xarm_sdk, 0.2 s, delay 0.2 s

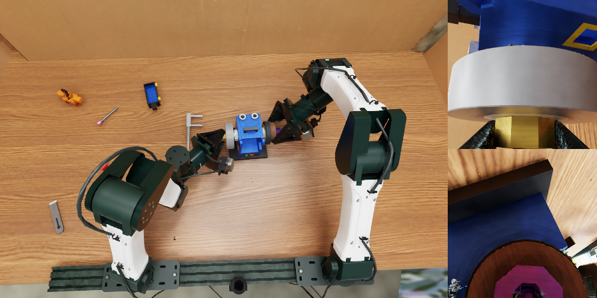R 389 -124 91, -29 69 -67, -93 -5 36, 75. L 378 35 87, 72 -68 -17, -26 -4 -96, 29. Camera 62 39 785, 37 -2 -93, -3 -100 1
right.set_servo_cartesian([388.6, -124.4, 91.3, 151.6, 40.8, -106.5])
right.set_gripper_position(709)
left.set_servo_cartesian([378.2, 34.5, 86.7, -99.8, -12.1, -131.4])
left.set_gripper_position(273)

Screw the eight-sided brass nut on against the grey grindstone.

right.set_servo_cartesian([387.0, -126.1, 91.9, 172.8, 44.4, -91.9])
right.set_gripper_position(712)
left.set_gripper_position(0)
